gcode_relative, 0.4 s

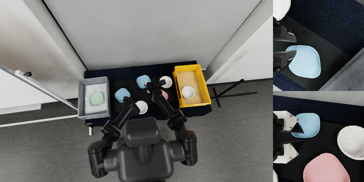R 605 -125 55, 37 10 -92, -90 -21 -38, 27. L 490 82 54, 38 4 -92, 77 54 34, 26. Camera 45 17 1477, 35 -2 -94, -11 -99 -2

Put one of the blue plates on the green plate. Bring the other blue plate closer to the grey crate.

T1 G91 G1 X7.4 Y-0.6 Z-21.8 A-0.3 B0.3 C0.4 S0.0
T2 G91 G1 X5.6 Y5.2 Z-21.3 A0.1 B0.2 C0.2 S0.0
